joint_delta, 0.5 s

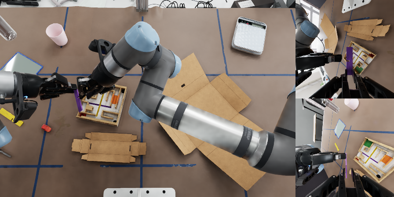R joints 33 -30 60 -34 134 75, 425 183 188, -23 66 -71, 22 -67 -70, 25. L joints -42 -101 -96 -164 -116 77, 456 238 172, 23 -67 -71, -23 67 -71, 21. Camera 189 -20 792, 35 -1 -94, -1 -100 1

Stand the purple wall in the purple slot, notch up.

R484525450527484502497 L501500500500500500479
